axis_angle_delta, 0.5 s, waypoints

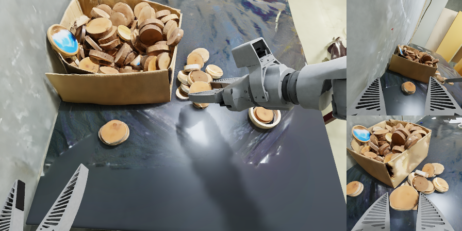R 591 -69 100, 46 44 -77, 54 -83 -15, 73. L 363 252 188, 94 -2 -34, 9 -94 32, 119. Camera 288 65 592, 43 -8 -90, -7 -100 6

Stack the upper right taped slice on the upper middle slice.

right position: -6.9 13.7 -1.5; rotation: -0.21 -0.58 0.79 12.2; gripper: 6.8
left gripper: 11.8
